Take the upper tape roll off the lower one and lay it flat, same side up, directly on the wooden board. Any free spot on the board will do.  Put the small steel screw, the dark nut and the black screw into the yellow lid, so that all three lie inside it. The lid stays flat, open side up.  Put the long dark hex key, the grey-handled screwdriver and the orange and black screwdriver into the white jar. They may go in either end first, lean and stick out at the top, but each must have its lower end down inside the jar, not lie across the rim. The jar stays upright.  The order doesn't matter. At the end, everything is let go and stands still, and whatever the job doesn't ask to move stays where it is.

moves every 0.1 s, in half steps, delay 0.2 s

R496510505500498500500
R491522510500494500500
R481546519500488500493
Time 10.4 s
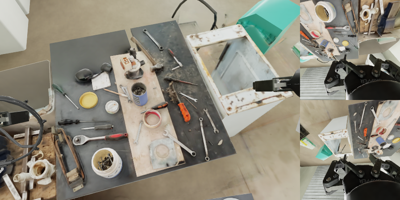C562 R583612321494586550401500489089e586573169 L404617298495588547401500488089e433573150

R473566531500482500493
R473560531500482500493
R470568534499480502484
R467570538499478502485
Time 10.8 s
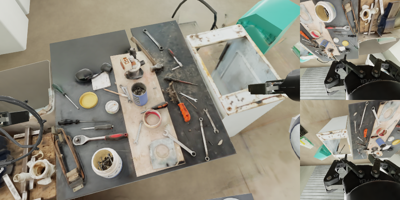C562 R581620323492586550401500485082e587571171 L404617298495588547401500488089e433573150

R464578541499476502485
R471560533499482502500
R471564533499482502483
R470566534500482500483
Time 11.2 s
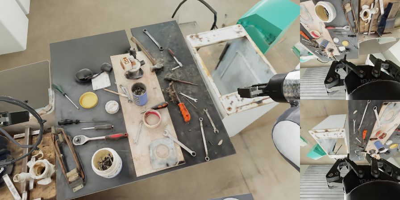C562 R577629327488586549403500476067e591566176 L404617298495588547401500488089e433573150

R467576538500478500483
R473560531500482500500
R472564533499482502484
R472568535499482502484
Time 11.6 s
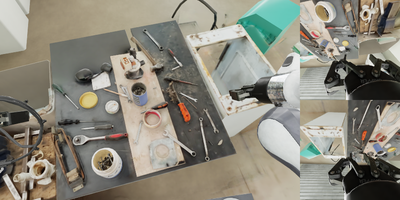C562 R573639330484586548405501468050e594560185 L404617298495588547401500488089e433573150

R467578538499480502485
R471562531499484502500
R471568533499484502492
R472572535499484502492
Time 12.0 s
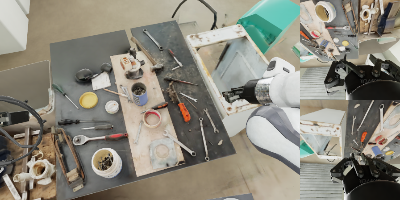C562 R570649334480586547408500460034e597555196 L404617298495588547401500488089e433573150

R471580539500482500492
R477564532498486499500
R478566535499486497500
R476568541501484498500
